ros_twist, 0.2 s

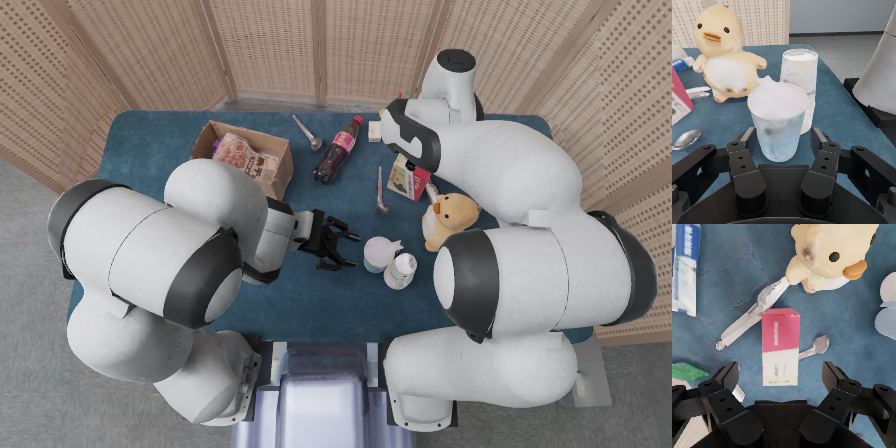R 505 -231 204, 0 0 -100, -89 46 0, 85. L 270 -71 108, -11 -87 -47, -99 12 0, 57. Camera -15 -27 1081, 35 0 -94, 3 -100 1

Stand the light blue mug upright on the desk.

right_twist: {linear: {x: 0.000, y: 0.000, z: 0.000}, angular: {x: 0.00, y: 0.00, z: 0.00}}
right_gripper: {position: 0.085}
left_twist: {linear: {x: 0.017, y: -0.030, z: 0.001}, angular: {x: 0.00, y: 0.00, z: 0.00}}
left_gripper: {position: 0.085}
